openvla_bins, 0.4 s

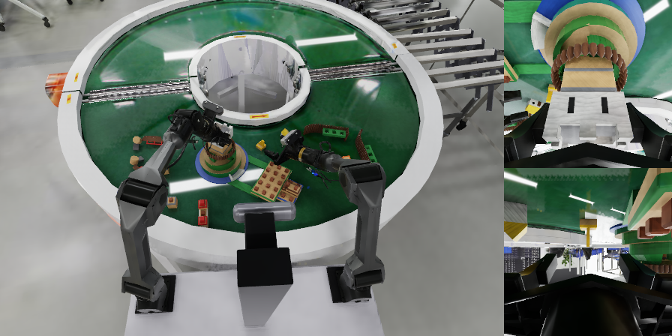R 93 -89 1093, -69 -30 66, -67 61 -43, 85. L -126 -108 992, 24 14 96, -87 -41 27, 74. Camera 920, 1 -57 -82

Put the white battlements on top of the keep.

128 128 128 128 128 128 254 127 131 130 125 127 129 97
